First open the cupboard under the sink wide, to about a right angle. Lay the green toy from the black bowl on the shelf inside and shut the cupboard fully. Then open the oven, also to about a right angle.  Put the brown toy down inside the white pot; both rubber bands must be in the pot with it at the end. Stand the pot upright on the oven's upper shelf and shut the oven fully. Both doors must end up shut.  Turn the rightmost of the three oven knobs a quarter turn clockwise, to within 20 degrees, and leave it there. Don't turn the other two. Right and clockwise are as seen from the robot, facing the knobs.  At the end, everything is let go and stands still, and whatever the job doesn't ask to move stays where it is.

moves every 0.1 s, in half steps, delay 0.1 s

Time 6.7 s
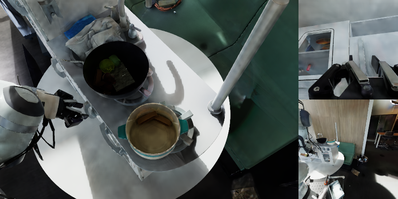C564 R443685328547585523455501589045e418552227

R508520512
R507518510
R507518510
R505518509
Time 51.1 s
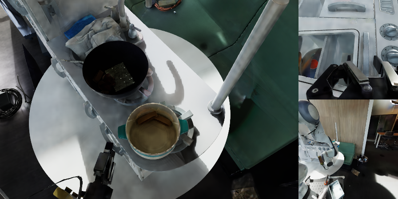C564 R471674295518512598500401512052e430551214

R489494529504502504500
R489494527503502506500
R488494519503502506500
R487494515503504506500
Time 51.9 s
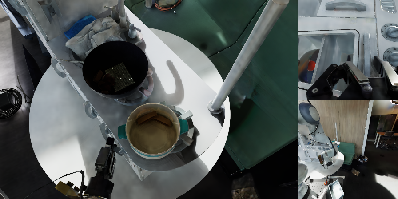C564 R471674298519511598500401511052e430552216

R489494502
R494494497
R497494494
R500492494
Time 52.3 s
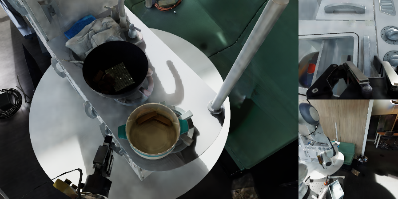C564 R469675299519511598502401511052e430552216

R500492497
R500490497
R500490497
R500492497
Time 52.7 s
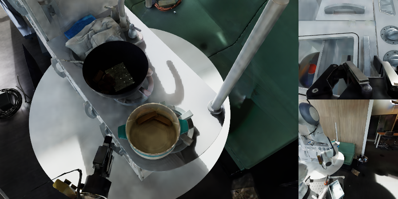C564 R469674299519511598502401510052e429552216

R500494497
R503498497
hold
R503502497
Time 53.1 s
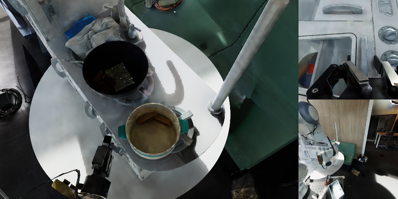C564 R469673299519510598502401510052e429551215

R503504497
R501504499
hold
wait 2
R499500501500500500460
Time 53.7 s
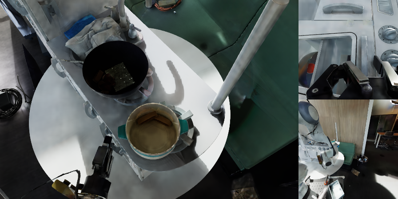C564 R469673298519510598502401510052e429551215

R499498501500500500460
R499498501500500500460
R497498500500500500460
R497498500500500500469
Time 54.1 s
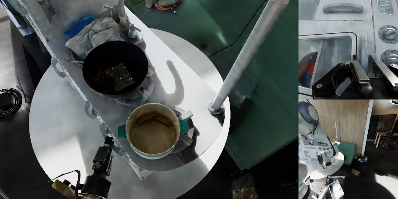C564 R469673298519510598502401510022e429551215

R499498501500500500478
R484504480500490500485
R470504459501478499485
R465504448503474500485
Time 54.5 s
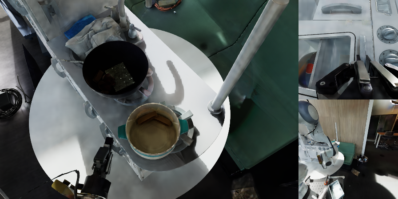C564 R469672298516510598502401510015e429551214

R464504441503474500490
R469504438506476500490
R472504435506474500490
R478504433506474500490
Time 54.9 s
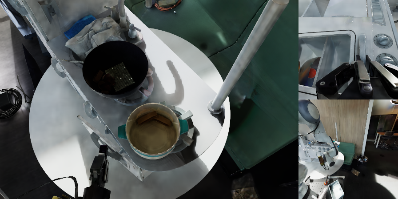C564 R464672290502510600500400510015e431551212

R482504434507474502490
R489504439507476502490
R495504445507478502490
R499504446507476502490
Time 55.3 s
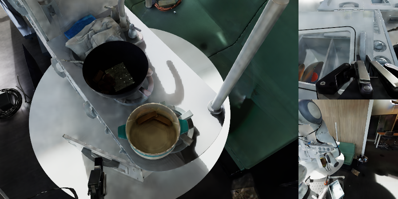C564 R462672281491509599499400509014e434551209

R502504443508474503490
R508504441508472503490
R510504438508472503490
R515504442508474503490
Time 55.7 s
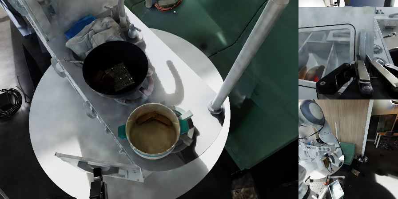C564 R462672273479508597498400507014e438553207

R517504445510476505490
R521504447510476505490
R526504446508474506490
R533504444508472506490
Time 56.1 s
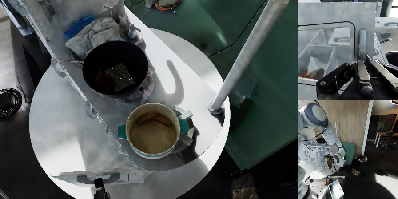C564 R463672266468506595498400505014e442557205

R539504442508470506490
R541504445508472506490
R544504450508474506490
R537504463507482504490
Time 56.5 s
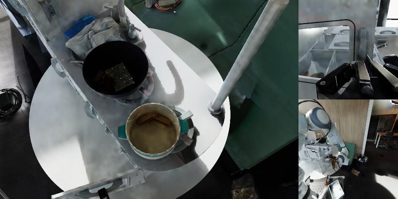C564 R467672259456504590498400503014e447561204

R535504470505484506490
R532504476505486506490
R530504480505486506490
R529504481505486506490
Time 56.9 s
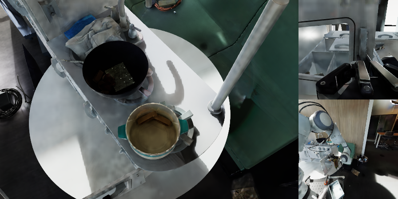C564 R470672256450503587498400503014e450564203

R530504483505486506490
R530504483505488506490
R530504483505488506490
R526504487505490506490
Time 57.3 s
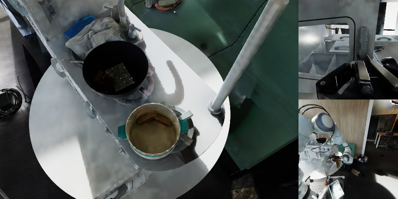C564 R472672253446503584498400502014e452566203

R520504492505492506490
R516504496505494506490
R511504498505496506490
R510504499505496506490
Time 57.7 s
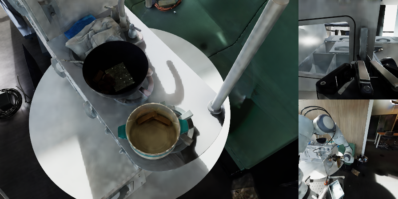C564 R473672252445503583498400502014e453568202

R510504499505496506490
R508504500505496506490
R508504500505496506490
R508504500505496506490
R508504500505496506537
R508504500505496506537
R508504500505496506536
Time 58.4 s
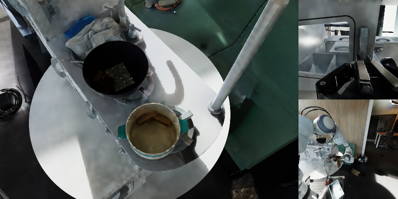C564 R474672252444502583498400502023e454569202

R504502499505498506527
R500502500504498504519
R499500499503500503510
hold
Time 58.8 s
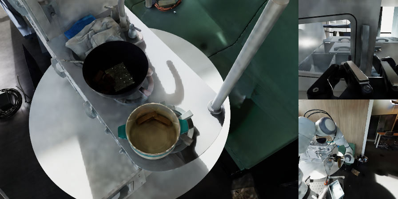C564 R475673252443500582500400500051e455571203

R499494501
R499494501
R500494503
R500494503
R499494501
R499494501
R499496501
R499496501
R497496500
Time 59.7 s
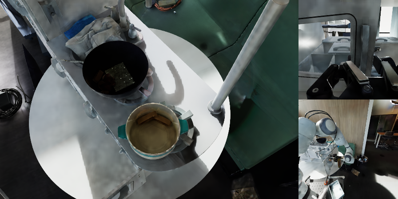C564 R475673252443499582501400499051e456572203

R515498475
R530500450
R531502446
R534472443489498494500
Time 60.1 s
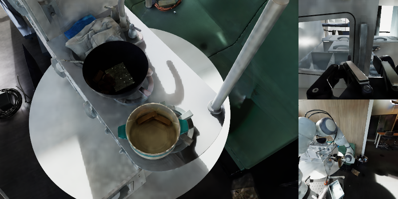C564 R478672249445499584500400499051e455570201

R533446447479496487500
R519410471467494479500
R506382495457494472500
R492368518452496466500
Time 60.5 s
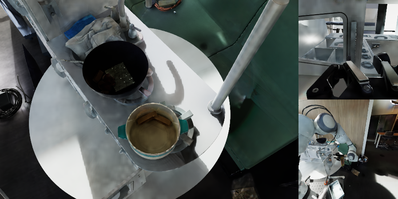C564 R484663243446511583493401508051e448562197

R478364532450498464500
R470368542450500464500
R470378544453502465500
R473388550454502466500
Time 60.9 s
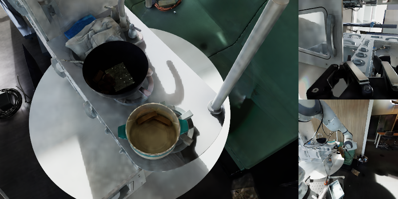C564 R484642249449539576475408531051e427543193

R478396556454504466500
R482404566454504466500
R488408575456502465500
R490414586456502465500
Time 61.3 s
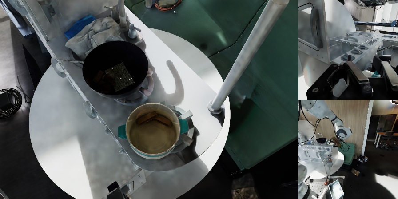C564 R483625259458562566462422549051e406534186

R497418590456502465500
R505424599453502465500
R512426607453500465500
R515444607459500468500
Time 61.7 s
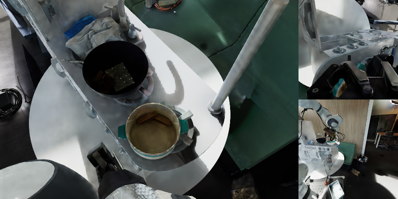C564 R480611273471581550450442565051e397532183

R518460604464500473500
R522474597467500476500
R529494569476500484500
R530504576476498484500
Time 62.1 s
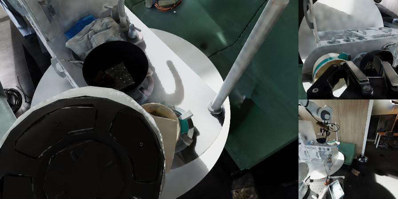C564 R478602286482591537444459572051e397532186

R528510583475496485500
R524508598472496482500
R520510586476496487500
R516516590478496488500
